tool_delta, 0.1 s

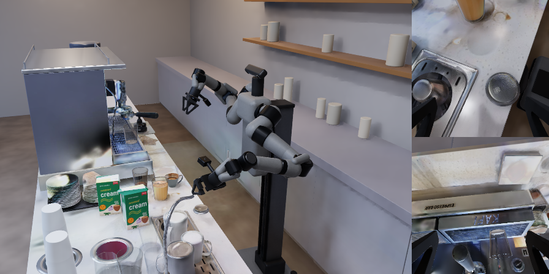R -108 572 1986, -44 88 -18, 26 -7 -96, 89. L -16 744 1398, -55 70 45, 71 10 70, 89. Base. Camera 873, 0 34 94, 100 0 0

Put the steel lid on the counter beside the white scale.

R500500500 L477510507492492501500 B500500500
